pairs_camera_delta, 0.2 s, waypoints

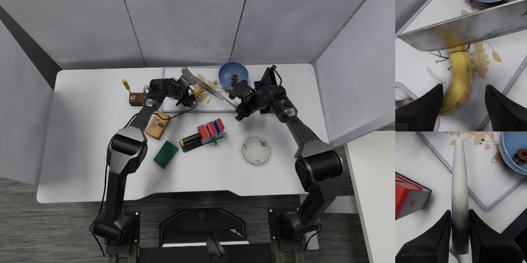R 167 -89 950, -29 11 95, 64 -72 28, 19. L -36 -156 1032, 39 -1 92, 59 77 -24, 52. Camera 998, 0 -30 -95

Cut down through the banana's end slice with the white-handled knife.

R: position x=+0 y=+0 z=+0 grip=-19 | L: position x=+2 y=-5 z=-6 rotation rx=+1.1 ry=+0.3 rz=-0.2 grip=-1
